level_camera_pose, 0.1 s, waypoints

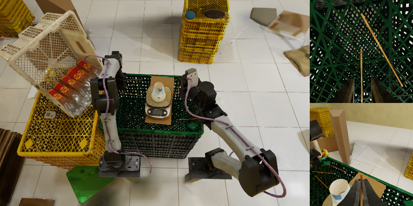R 112 683 485, -47 20 86, 88 3 48, 2. L -209 902 576, 0 100 0, 19 0 98, 19. Camera 958, -1 89 46, 100 1 0
R528671371453520586588503548002 L448725394500600500519500598019

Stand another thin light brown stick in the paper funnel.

R524663371447513584584500554002
